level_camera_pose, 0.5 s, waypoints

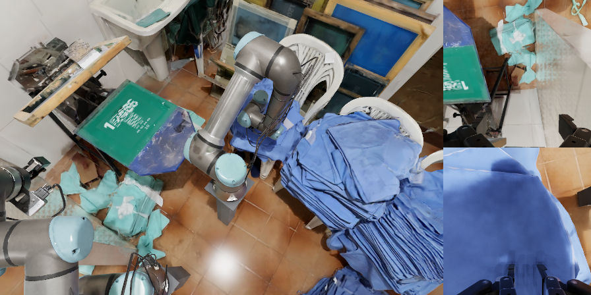R 194 1310 744, 0 100 0, -72 0 -69, 30. L -523 650 205, -39 87 31, -62 1 -78, 88. Camera 1081, 0 91 42, 100 0 0
R549828436500600500428500431030 L369663301461587531438501422088

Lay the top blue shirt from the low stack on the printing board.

R548830436500600500428500431030
